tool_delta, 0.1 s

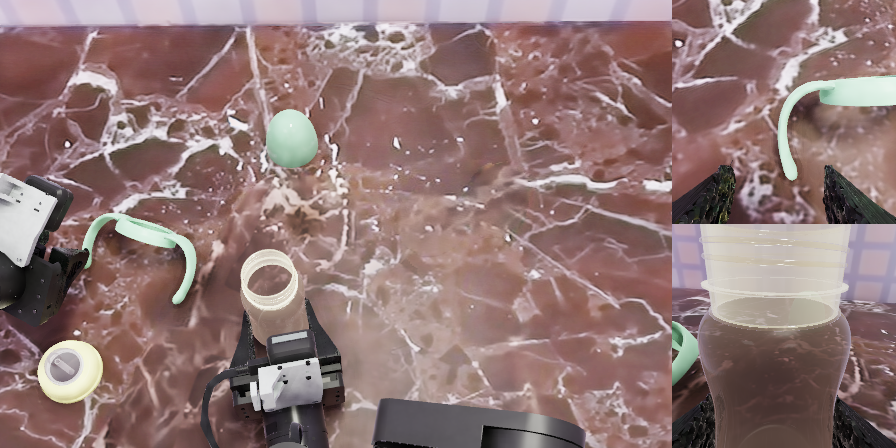R -75 716 241, -18 2 98, 98 1 18, 58. L -300 704 310, 27 74 62, 89 5 -45, 48. Camera 761, -2 90 43, 100 2 0

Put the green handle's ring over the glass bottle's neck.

R500500500500500500489 L500502501499500500500
